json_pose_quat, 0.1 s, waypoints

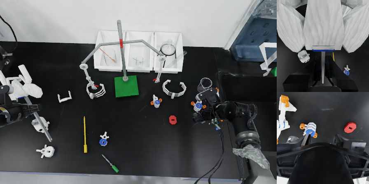R 469 -280 113, 34 16 -93, -49 87 -3, 47. L 410 380 240, 57 -9 -82, 15 -97 21, 5. Camera 170 -13 839, 47 2 -88, 4 -100 0
{"right": {"position": [0.469, -0.280, 0.113], "rotation": [0.190, -0.251, 0.949, 0.035], "gripper": 0.047}, "left": {"position": [0.410, 0.380, 0.240], "rotation": [0.080, 0.948, 0.101, 0.290], "gripper": 0.005}}

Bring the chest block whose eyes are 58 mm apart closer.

{"right": {"position": [0.489, -0.286, 0.107], "rotation": [0.226, -0.233, 0.944, 0.061], "gripper": 0.049}, "left": {"position": [0.409, 0.380, 0.239], "rotation": [0.076, 0.949, 0.100, 0.290], "gripper": 0.000}}
